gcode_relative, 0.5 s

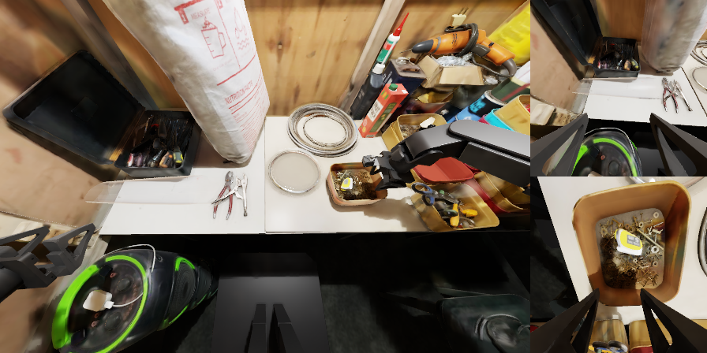R 472 -352 107, -3 11 -99, 100 -9 -4, 59. L 283 424 249, 83 5 -55, 6 -100 0, 88. Base. Camera 218 28 576, 50 -1 -87, -1 -100 0

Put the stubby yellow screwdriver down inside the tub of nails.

T1 G91 G1 X-62.0 Y-122.9 Z16.7 A-17.7 B-6.3 C8.3 S60.0
T2 G91 G1 X0.0 Y0.0 Z0.0 A0.0 B0.0 C0.0 S88.3
